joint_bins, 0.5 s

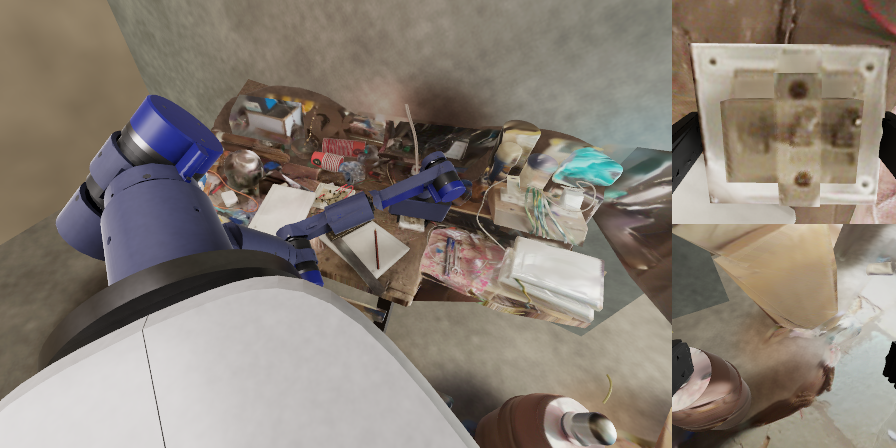R joints -95 76 99 -103 21 46 -10, 582 -418 14, 81 2 -59, 3 -100 1, 82. L joints 53 84 -73 -73 -2 100 -59, 519 500 20, 17 20 -96, 73 -68 -1, 73. Base. Head 60 49. Camera 6 70 723, 33 57 -75, 86 -50 0

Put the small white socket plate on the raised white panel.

128 128 128 128 128 128 128 255 138 113 117 88 121 153 141 103 128 128 128 128 128
